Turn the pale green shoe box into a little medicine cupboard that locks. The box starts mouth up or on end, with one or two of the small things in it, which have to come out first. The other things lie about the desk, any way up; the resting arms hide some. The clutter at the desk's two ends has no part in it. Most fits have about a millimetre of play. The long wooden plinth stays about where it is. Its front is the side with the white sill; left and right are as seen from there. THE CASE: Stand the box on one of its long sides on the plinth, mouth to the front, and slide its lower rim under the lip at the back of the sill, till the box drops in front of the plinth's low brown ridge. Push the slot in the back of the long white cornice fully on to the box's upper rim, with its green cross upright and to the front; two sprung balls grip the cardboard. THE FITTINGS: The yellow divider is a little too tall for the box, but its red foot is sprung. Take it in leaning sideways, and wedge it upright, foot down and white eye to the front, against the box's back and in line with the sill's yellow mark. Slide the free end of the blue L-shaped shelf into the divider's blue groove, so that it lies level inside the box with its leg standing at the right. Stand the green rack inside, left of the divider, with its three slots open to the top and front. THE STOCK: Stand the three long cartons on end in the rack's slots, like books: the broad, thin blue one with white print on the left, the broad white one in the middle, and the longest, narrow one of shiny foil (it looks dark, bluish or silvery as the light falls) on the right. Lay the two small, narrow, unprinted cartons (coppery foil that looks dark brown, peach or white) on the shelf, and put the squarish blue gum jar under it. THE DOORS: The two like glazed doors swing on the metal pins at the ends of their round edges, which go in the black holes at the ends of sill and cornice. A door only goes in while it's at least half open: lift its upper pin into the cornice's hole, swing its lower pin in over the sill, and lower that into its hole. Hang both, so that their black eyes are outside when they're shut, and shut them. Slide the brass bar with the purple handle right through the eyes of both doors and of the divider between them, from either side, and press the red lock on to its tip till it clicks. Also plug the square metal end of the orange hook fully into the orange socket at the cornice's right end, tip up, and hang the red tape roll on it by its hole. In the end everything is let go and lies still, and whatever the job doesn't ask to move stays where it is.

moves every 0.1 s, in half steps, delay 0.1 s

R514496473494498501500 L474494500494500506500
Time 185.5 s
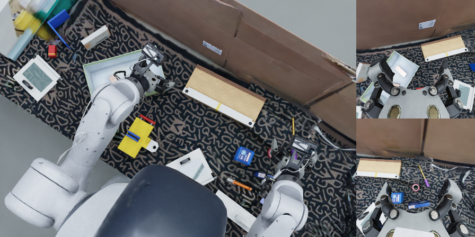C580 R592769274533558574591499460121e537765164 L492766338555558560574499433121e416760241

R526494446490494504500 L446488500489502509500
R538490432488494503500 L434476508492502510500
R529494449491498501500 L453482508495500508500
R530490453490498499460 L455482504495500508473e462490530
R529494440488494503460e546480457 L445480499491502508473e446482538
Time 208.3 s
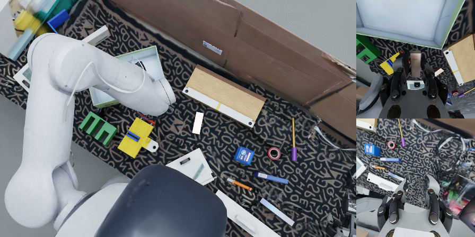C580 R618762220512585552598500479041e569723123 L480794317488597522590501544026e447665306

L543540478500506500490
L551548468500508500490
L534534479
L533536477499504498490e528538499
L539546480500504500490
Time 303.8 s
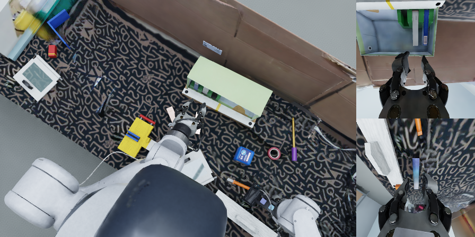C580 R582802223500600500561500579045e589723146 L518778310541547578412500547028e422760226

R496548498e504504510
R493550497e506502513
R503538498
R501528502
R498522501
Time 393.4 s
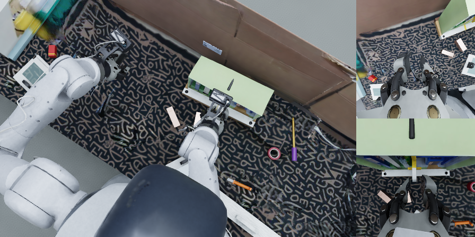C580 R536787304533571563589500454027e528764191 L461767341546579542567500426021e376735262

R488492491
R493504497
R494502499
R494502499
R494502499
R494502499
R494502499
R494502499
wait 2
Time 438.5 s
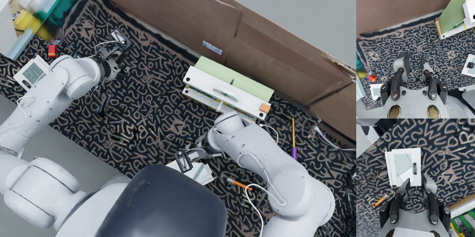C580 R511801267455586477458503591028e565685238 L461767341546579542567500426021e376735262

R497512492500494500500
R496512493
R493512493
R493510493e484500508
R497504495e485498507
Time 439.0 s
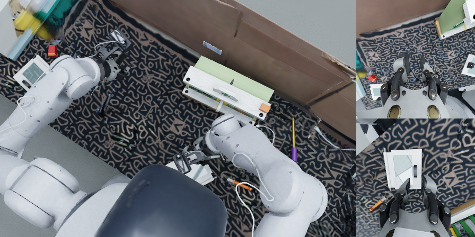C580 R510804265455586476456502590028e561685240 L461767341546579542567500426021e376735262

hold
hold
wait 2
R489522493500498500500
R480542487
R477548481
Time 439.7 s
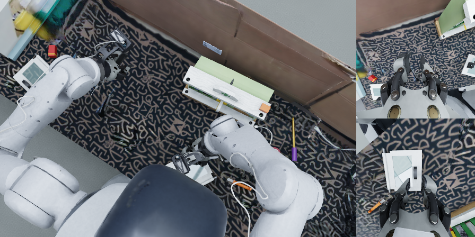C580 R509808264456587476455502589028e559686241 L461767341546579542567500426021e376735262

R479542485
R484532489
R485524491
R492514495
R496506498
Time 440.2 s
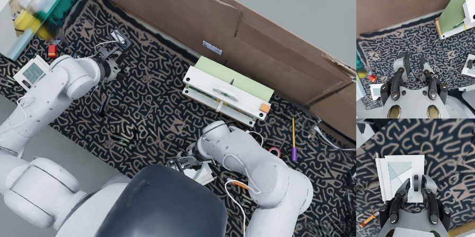C580 R505815262456586475455502589028e557692243 L461767341546579542567500426021e376735262

R500502500500500500472e490498504
R500502500500500500472
R501500502500498500485
R502500503500500500491
R501500502500500500490
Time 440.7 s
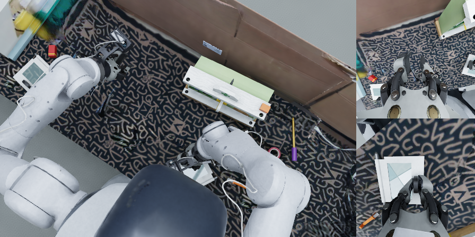C580 R505815262456586475454503589011e556690243 L461767341546579542567500426021e376735262

R500500500500500500490
R501478502
R501454502
R500442507
R500442504
R500466504
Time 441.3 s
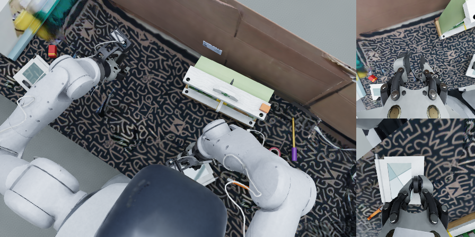C580 R505804261456586475454503589011e557685242 L461767341546579542567500426021e376735262

R502488503
hold
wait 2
R501488490512492497490
R501478476526482496490
R503470470528476496490
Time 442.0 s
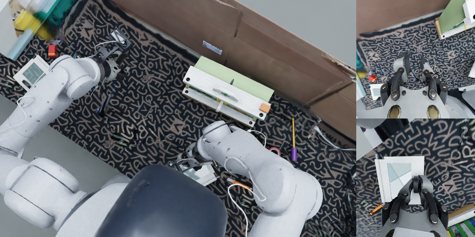C580 R505802260459589481448495586011e558678240 L461767341546579542567500426021e376735262

R507470474527476495490
R511474484529478494490
R512476485529478494490e514460477
R517476489527478495490e514464477
R518478496528478496490
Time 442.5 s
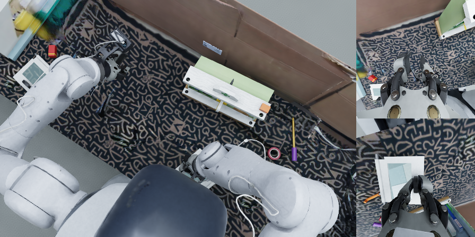C580 R508795256466594500429475566011e560666235 L461767341546579542567500426021e376735262

R525482503527478495490
R528482504527478495490
R531484509529480494490
R531486509527480495490
R533488512527478495490
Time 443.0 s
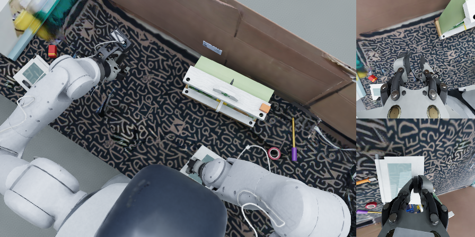C580 R515791258469593518416464541011e560659231 L461767341546579542567500426021e376735262

R537490517529478494490
R538492519529480494490
R538494519527480495490
R539498521527480495490
R541500524527480495490
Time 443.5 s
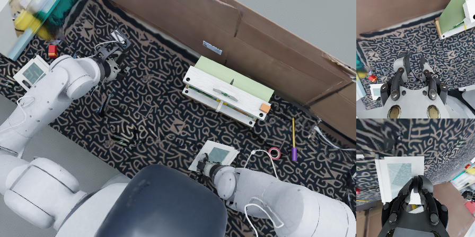C580 R523789263468588535409461515011e561658230 L461767341546579542567500426021e376735262

R540504522527480495490
R541506524527480495490
R541510521527480495490
R544510525527480495490
R540514522527480495490
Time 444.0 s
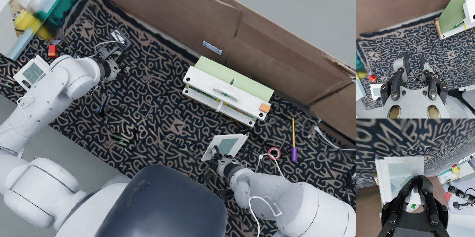C580 R533790271462577551408466482011e565664231 L461767341546579542567500426021e376735262

R541516524527480495490
R540520520527480495490
R540520520527480495490
R525516510514490496490
R521516508512492497490
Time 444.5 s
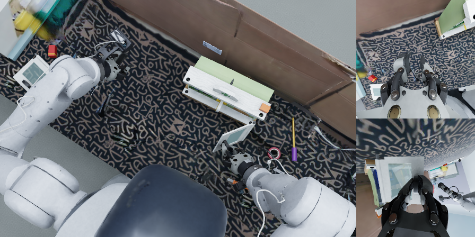C580 R541793275455566560411476461011e569673233 L461767341546579542567500426021e376735262

R518514510518486498490
R524518509517488497490
R515514505510494496490
R511512503508494497490
R509510504509492499490
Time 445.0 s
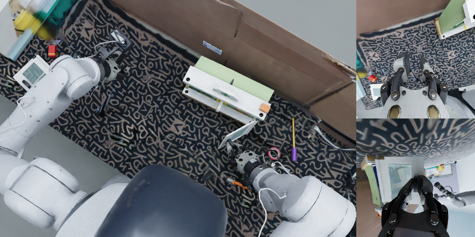C580 R544795277451561563415483450011e572679233 L461767341546579542567500426021e376735262

R514512503509494499490
R512512504509494499490
R511512503509494499490
R509510504511494498490e490526514
R507508500506496499490e485516514
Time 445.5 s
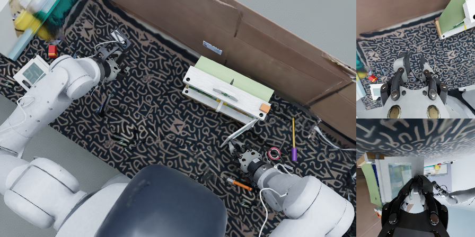C580 R547797279448555565418489444011e573684233 L461767341546579542567500426021e376735262

R499508498
hold
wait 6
R502496499
R503492501
R503490501
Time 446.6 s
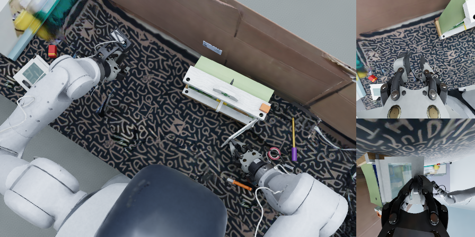C580 R547798278448555565418489443011e571685235 L461767341546579542567500426021e376735262

R503490501499500498490e481490512
R500490500e478490514
R498492501
R501490502
R501488502
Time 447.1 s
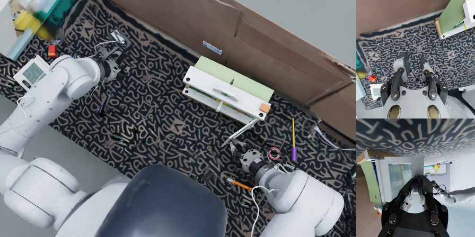C580 R547796278448556564418489443011e568683236 L461767341546579542567500426021e376735262

R502486503
R502486503e484490508
R502488503e482494509
R500492500
R501490502
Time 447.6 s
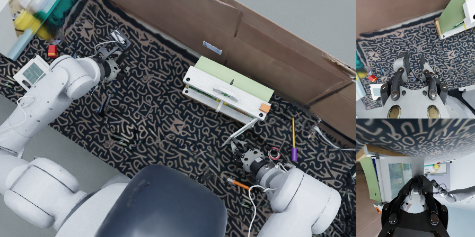C580 R547793279448556564418489443011e566681237 L461767341546579542567500426021e376735262

R503496505505500497490
R504504507510500496490
R503508505510500496490
R504508507510500496490
R503506505508502497490
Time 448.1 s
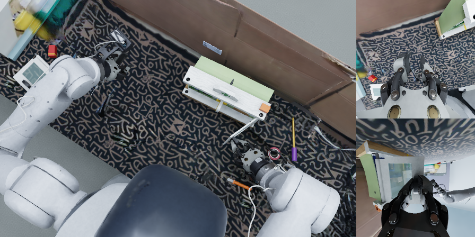C580 R548794280449553568418495443011e566683237 L461767341546579542567500426021e376735262

R503506505506502499490
R500506504505500497490
R502506503505500497490
R499506503
R501506502
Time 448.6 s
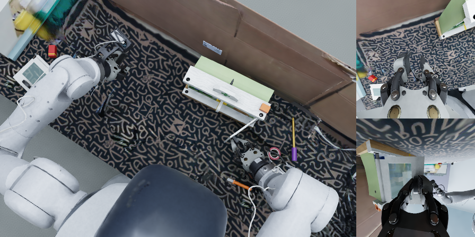C580 R549796281451551570418499443011e567686237 L461767341546579542567500426021e376735262

R501508502
R500512500
R500508500
hold
hold
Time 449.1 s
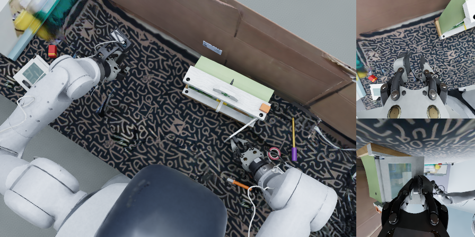C580 R549797281451551570418500443011e567687237 L461767341546579542567500426021e376735262

hold
R492502510502514499507
R482502521502526499500
R479500523500530500500
R481498523500530500500
R483498525500532500500
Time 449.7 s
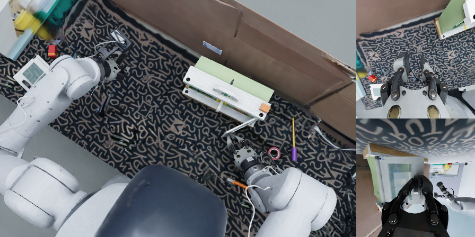C580 R546798286467551580408501462011e567687238 L461767341546579542567500426021e376735262

R484498527498532501500
R485500526498530501500
R484502524498530501500
R487502525500532500500
R488502526500530500500
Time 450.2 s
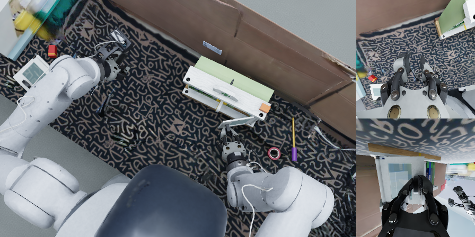C580 R543798293493551586400501491011e565689239 L461767341546579542567500426021e376735262

R492500529499530503500
R493500530501532502500
R496500531500532500500
R497500530500530500500e472514515
R497500518500516500514e477506512
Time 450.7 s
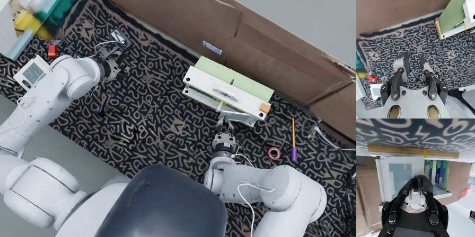C580 R543797301519551584402500522013e564693240 L461767341546579542567500426021e376735262

R494500506500502500514
R497502499500500500509
hold
hold
hold
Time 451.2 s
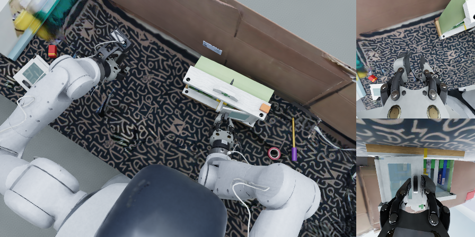C580 R543798301519551584403500522023e562694241 L461767341546579542567500426021e376735262

hold
R497500483
R495500465
R493504455
R494506457e489496505
R513504471e489488505
R525498487
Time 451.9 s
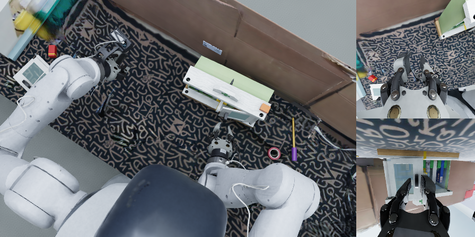C580 R542798293519551584403500522023e561693241 L461767341546579542567500426021e376735262

R527494498
R512498509
R502498518
R499496517
R500496514
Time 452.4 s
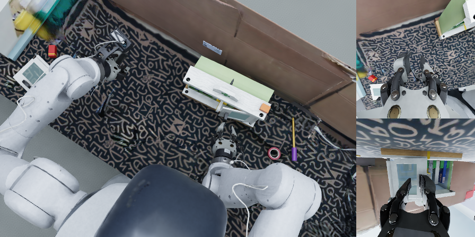C580 R545797295519551584403500522023e561692241 L461767341546579542567500426021e376735262

R502498515
R502498518e487492506
R501498516e485494507
R501500513
R504500514
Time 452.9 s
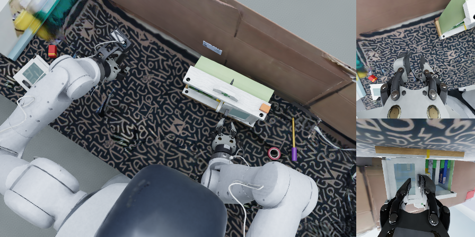C580 R544797298519551584403500522023e559691242 L461767341546579542567500426021e376735262

R503500508
hold
hold
hold
R502498503
R504498507
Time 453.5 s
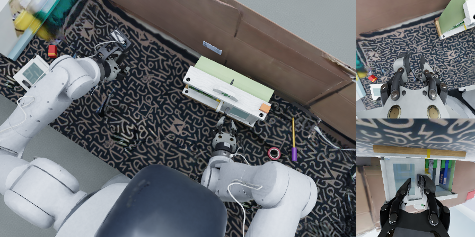C580 R545798299519551584403500522023e559691242 L461767341546579542567500426021e376735262

R505498508
R506500506
R506500506
R504500507
R502498499
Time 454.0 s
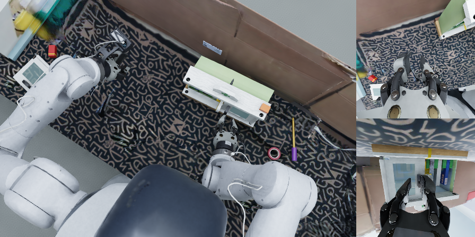C580 R545798300519551584403500522023e559691242 L461767341546579542567500426021e376735262

R500500500
hold
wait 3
L497508502502500503500e498496504
L492526505506506513500e490482511
L481554507511516529500e480462524
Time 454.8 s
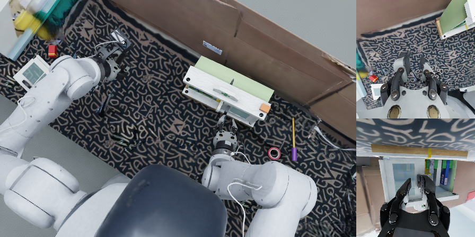C580 R545798300519551584403500522023e559691242 L460770342542580543564508424021e374730265

L465578508515524543500e473444533
L443598503516534552500e469428538
L418612497516544560500e470412542
L388620490515550566500e475398546
L358618480509556572500e485390547
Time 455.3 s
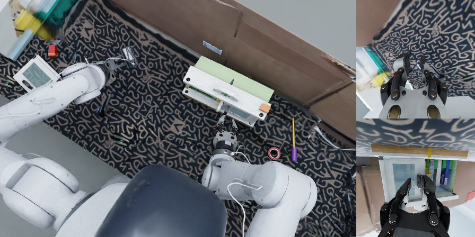C580 R545798300519551584403500522023e559691242 L444792344519586547526542413021e370714273

L325606472503560576500e496386547
L297582468495562576500e506386543
L275552468489560573500e515388540
L269522469483552572500e523398533
L279490475482544565500e530410529
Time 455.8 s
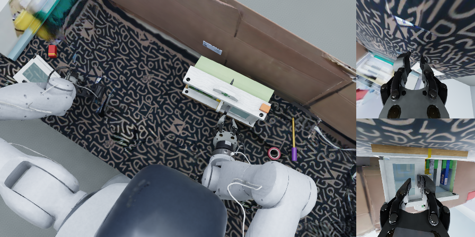C580 R545798300519551584403500522023e559691242 L394810336485590542451530418021e371687284

L313474475482534554500e529426524
L350468482485522540500e523446514
L409474490490514525500e514468508
L462488495496506512500e507486503
L492498498
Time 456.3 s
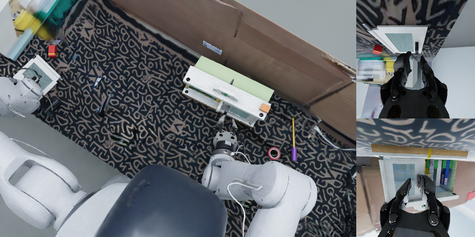C580 R545798300519551584403500522023e559691242 L363805333465586537431503428021e375675287

hold
hold
hold
L492520510500500500505
L486540518499500498505
L485546514
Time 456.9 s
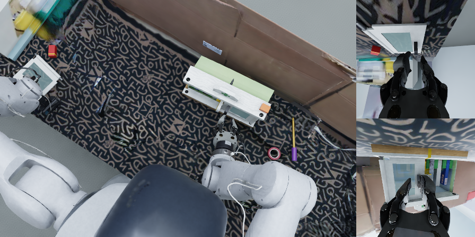C580 R545798300519551584403500522023e559691242 L361808335466587536430502429025e374678287

L485540514
L489532512
L492524510
L497512507
L501504502
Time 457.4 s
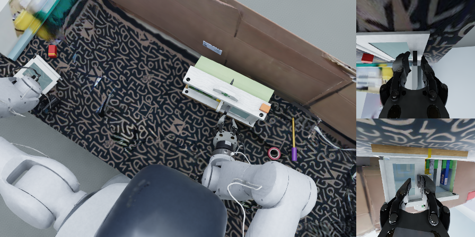C580 R545798300519551584403500522023e559691242 L358815337466587536430502428025e370688283

L503500501500500500474
L503500501500500500474
L503500501500500500487
L503502501500500500490
L503502501500500500490
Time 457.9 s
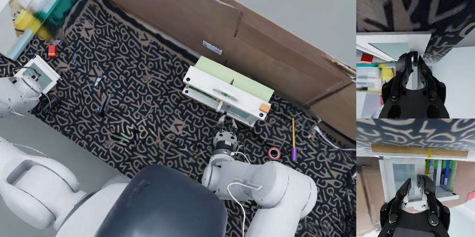C580 R545798300519551584403500522023e559691242 L358815337465587536430502428011e371686284

L502502499502500499490
L501478497
L500456496
L497444499
L497444499
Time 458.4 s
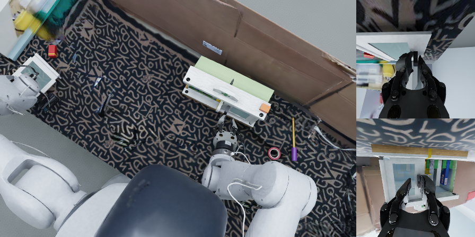C580 R545798300519551584403500522023e559691242 L359808337466587537431504428011e373681286

L497468499
L500490500
L502500496
hold
hold
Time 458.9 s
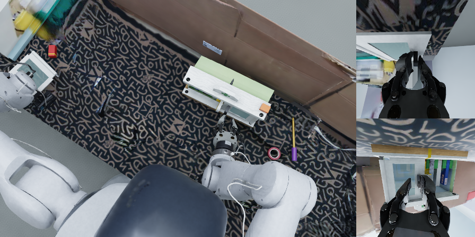C580 R545798300519551584403500522023e559691242 L359804337466587537430503428011e376674288

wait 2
R507490493498510504500 L528500492497494492490
R516480488498520508500 L559498485498486485490
R518472487501524509500 L574496487500486481490
R512482493500514504500 L547496497500492488490
R507484493500514507500 L546496495499492487490
R514482489498522508500e499480498 L563496487497488483490
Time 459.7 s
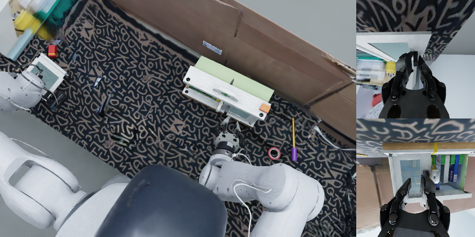C580 R550794297530553579408496538023e562688241 L372804334473591531440510421011e376672288

R514478489499524510500e497476499 L576496486497488480490
R504482495501512506500 L548496494500492488490
R506484494501512506500 L546496495499492487490
R513484487501520509500 L561496488497488483490
R514480489502522511500e498478497 L576494486496488479490
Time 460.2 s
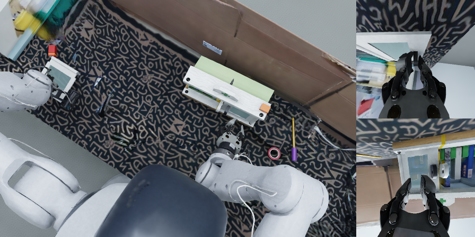C580 R554790294541557571418489556023e563684240 L388803329485596525452515414011e376671287

R507486493501514506500e488478503 L548496494497494488490
R507486496500512504500 L548498494497494488490
R511486488501518509500 L564500486496490482490
R514480489503522512500 L577498483496488479490
R507486493503514508500e493480500 L550498490499492487490
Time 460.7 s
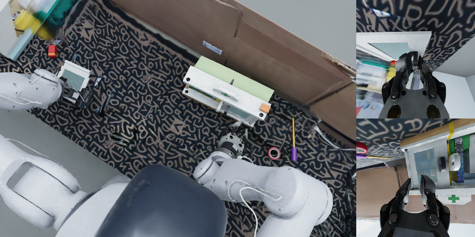C580 R557786291548559564429483569023e563681239 L403802326496598521461518410011e375672286

R508488495503514508500e487478501 L551498492496494486490
R511486491503516508500 L564496486494490483490
R514484489504520510500 L578494485495490477490
R509490492503514508500 L550496493498494485490
R507490493503514508500e498482497 L549498491497494488490
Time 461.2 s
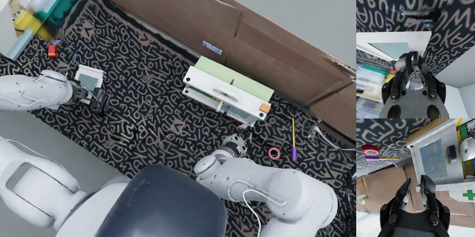C580 R560784288553562558442477578023e564677237 L416802322508598517471519406011e373675285

R513488487503520512500e497478495 L564496486494492483490
R513484490505520511500 L578496482493492478490
R508488495504512507500 L550496493498494485490
R508490495503512508500 L549496491496494486490
R514490489505518511500 L564496486494492483490
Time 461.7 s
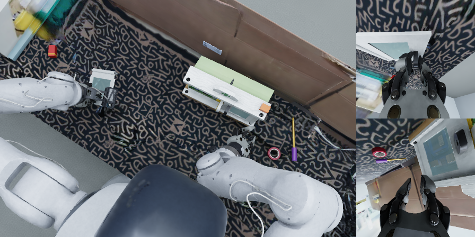C580 R563782285556565552454472585023e565674236 L429801319520597514479518404011e372680284

R516488488506522513500e505480490 L577496483493492478490
R509492492503514508500e493480497 L549496491496496486490
R508488497504512507500 L550494493496496486490
R513490490505518511500 L565494488495494480490
R516488488506520513500 L577494483492492476490
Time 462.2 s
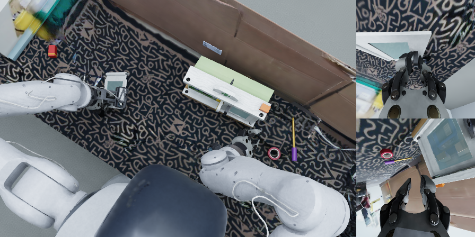C580 R567780282558568544472466590023e567671233 L444800316534594510487515402011e370688283

R509492492505512508500 L549496488496494486490
R507494493505512508500e502484492 L549496491496496486490
R511492488506518513500e504482488 L565494488493496481490
R516488488507520512500 L576494486491494477490
R510492494505512508500 L546496495496496486490
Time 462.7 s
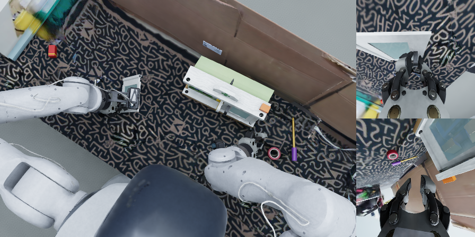C580 R570778279558572539490459591023e571669230 L459800311548588506494510401011e369698282

R508494495505512508500 L545496493496496486490
R513494490507518512500 L562494490493494481490
R513492487508520514500 L575492484491494477490
R507494493506512510500 L547496492494498487490
R507494493506512510500e509488485 L548498489494498487490
